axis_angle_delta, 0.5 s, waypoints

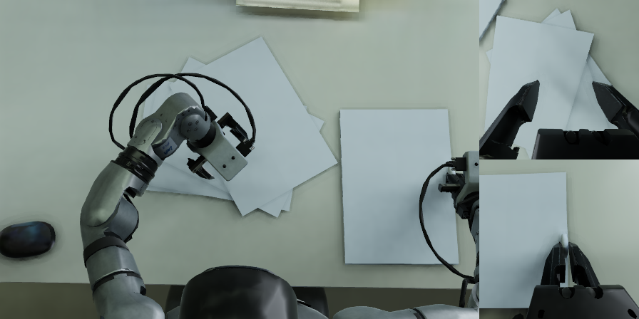R 261 -389 22, 57 2 -82, 2 -100 -1, 9. L 282 35 55, -23 -39 -89, -69 71 -13, 80. Camera 109 11 992, 18 0 -98, 2 -100 0

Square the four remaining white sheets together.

right position: 0.0 0.0 0.0; rotation: -0.41 0.10 0.91 0.1; gripper: 0.0
left position: 1.6 3.5 -0.3; rotation: 0.71 -0.29 -0.64 20.3
